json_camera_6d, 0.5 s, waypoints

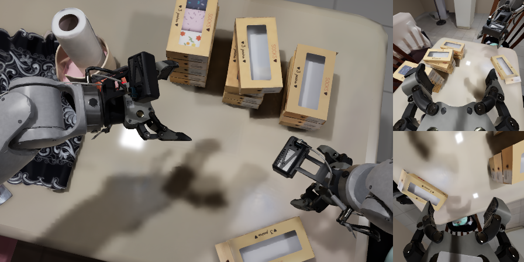R 230 97 723, -24 3 97, 57 -81 17, 120. L -19 -51 628, 94 -10 33, 17 97 -17, 120. Camera 884, 0 -25 -97
{"right": {"position": [0.230, 0.097, 0.723], "rotation": [-0.787, -0.592, -0.174, 0.569, -0.806, 0.166], "gripper": 0.120}, "left": {"position": [-0.019, -0.051, 0.628], "rotation": [0.305, -0.214, -0.928, 0.168, 0.971, -0.169], "gripper": 0.120}}

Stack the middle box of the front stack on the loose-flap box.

{"right": {"position": [0.193, 0.191, 0.733], "rotation": [-0.937, -0.106, -0.334, 0.032, -0.975, 0.219], "gripper": 0.121}, "left": {"position": [-0.019, -0.051, 0.628], "rotation": [0.305, -0.214, -0.928, 0.169, 0.971, -0.169], "gripper": 0.120}}
